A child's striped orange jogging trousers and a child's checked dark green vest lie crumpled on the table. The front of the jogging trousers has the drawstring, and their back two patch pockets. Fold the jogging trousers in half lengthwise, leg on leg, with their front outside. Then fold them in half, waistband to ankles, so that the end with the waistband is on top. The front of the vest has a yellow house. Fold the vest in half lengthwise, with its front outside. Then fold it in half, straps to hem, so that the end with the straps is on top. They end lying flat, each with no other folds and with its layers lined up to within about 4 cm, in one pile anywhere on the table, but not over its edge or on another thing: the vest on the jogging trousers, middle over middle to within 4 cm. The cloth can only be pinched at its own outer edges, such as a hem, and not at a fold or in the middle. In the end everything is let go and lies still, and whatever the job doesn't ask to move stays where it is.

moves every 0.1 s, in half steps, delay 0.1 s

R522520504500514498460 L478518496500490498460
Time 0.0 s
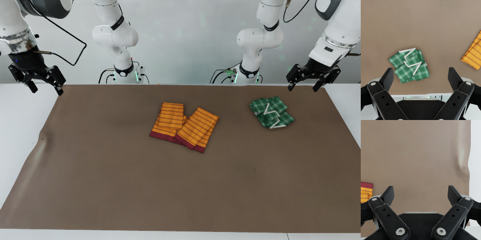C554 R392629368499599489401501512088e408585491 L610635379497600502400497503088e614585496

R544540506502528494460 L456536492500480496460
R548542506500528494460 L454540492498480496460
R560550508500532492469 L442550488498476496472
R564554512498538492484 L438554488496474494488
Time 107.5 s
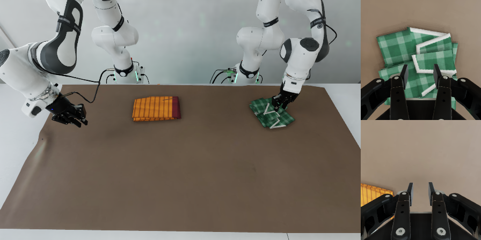C554 R402676371531595502406531484028e407588484 L627701412503599490406499467044e625586526

L508526500494498498500
L508528498494498498500
L508528498
L508528498
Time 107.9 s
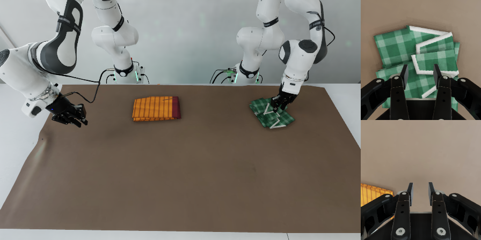C554 R402676371531595502406531484028e407588484 L627704412502599489406498466044e625585525

L506528498
L506524498
L508518498
L508512498
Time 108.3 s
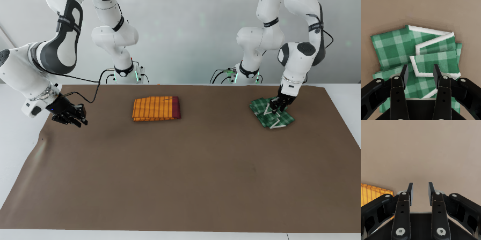C554 R402676371531595502406531484028e407588484 L626707412502599489406498466044e624585523

L508508498
L508506498
L508506498
L506506500
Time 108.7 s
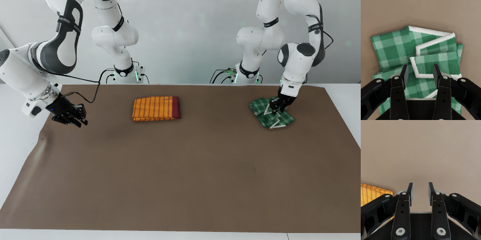C554 R402676371531595502406531484028e407588484 L627707412503599488406499466044e624585523

L502504502
hold
hold
hold
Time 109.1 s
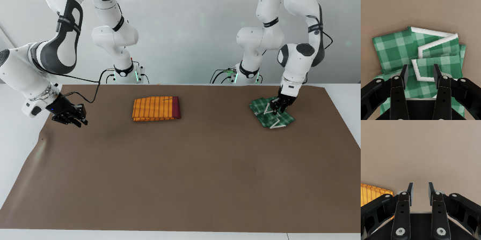C554 R402676371531595502406531484028e407588484 L628708412503599487406499466044e624585523

hold
hold
hold
hold
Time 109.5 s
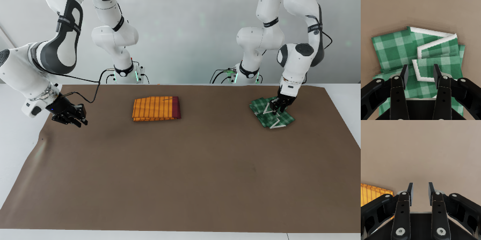C554 R402676371531595502406531484028e407588484 L627708412504599487406499466044e624585523

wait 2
L500502500
L500506500
L500506500
L500506500
L500504500
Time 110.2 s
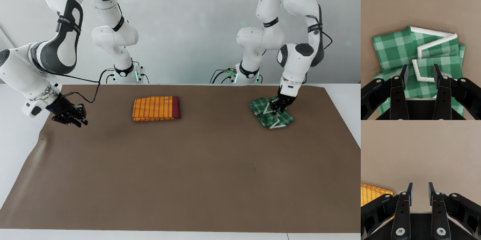C554 R402676371531595502406531484028e407588484 L627708412504599487406499466044e624585523

L500504498
L500504498
hold
hold
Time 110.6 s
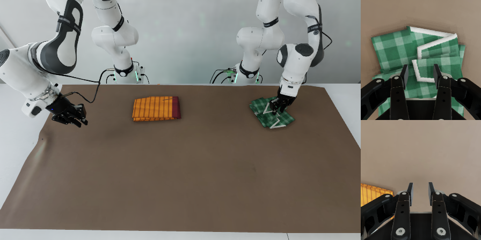C554 R402676371531595502406531484028e407588484 L627708412504599487406499466044e624585523

hold
hold
L500502500
L500504500
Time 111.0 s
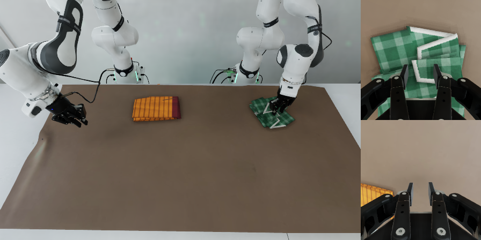C554 R402676371531595502406531484028e407588484 L627709412504599487406499466044e624585522

L500504500
L500504500
hold
hold
hold
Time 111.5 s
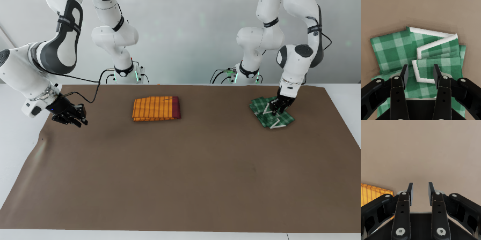C554 R402676371531595502406531484028e407588484 L627709412504599487406499466044e623585522

L500504500
L500506500
L500506502
L502506502
L502504502
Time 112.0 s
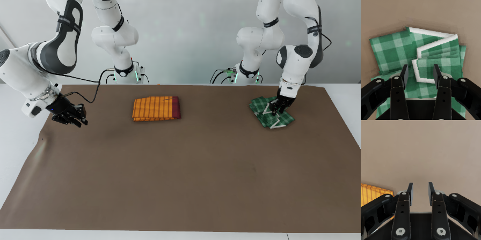C554 R402676371531595502406531484028e407588484 L627710412504599487406499466044e623585521

hold
hold
hold
L500506502
L500508500
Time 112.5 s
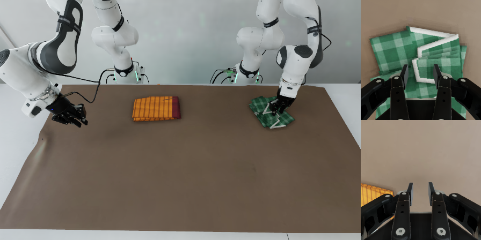C554 R402676371531595502406531484028e407588484 L627710412504599487406499466044e623585521

L500508500
L502506502
L502504502
L502504502
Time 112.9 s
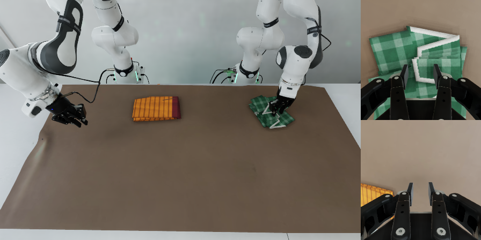C554 R402676371531595502406531484028e407588484 L627710411504599487406499466044e623585521

L500504502
L500504502
hold
hold
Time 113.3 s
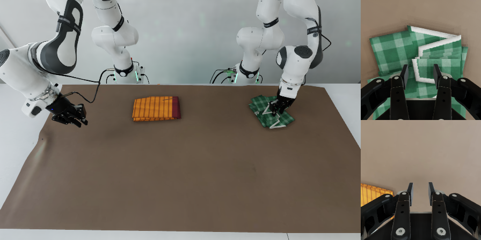C554 R402676371531595502406531484028e407588484 L628711412504599487406499465044e623585521

hold
hold
L498504502
L498508502
L498508502
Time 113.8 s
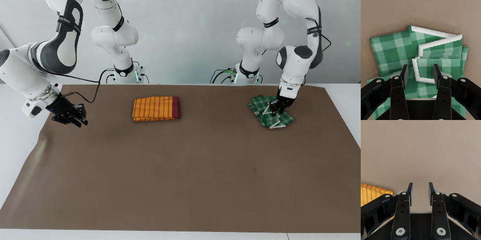C554 R402676371531595502406531484028e407588484 L628711411504599487406499465044e623585520

L498506502
L500506502
L500506504
L500506504
L498504502
L498504502
L498504502
L498504502
L498504502
L498504502
L498504502
L498502502
L498502502
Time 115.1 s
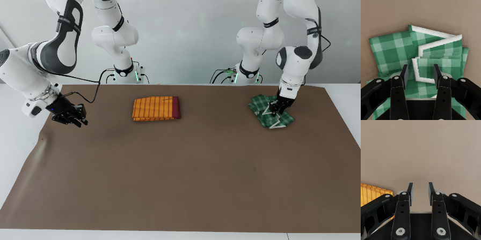C554 R402676371531595502406531484028e407588484 L628711411504599487406499465044e623585520

L498502502
L498502502
L498506502
L498508502
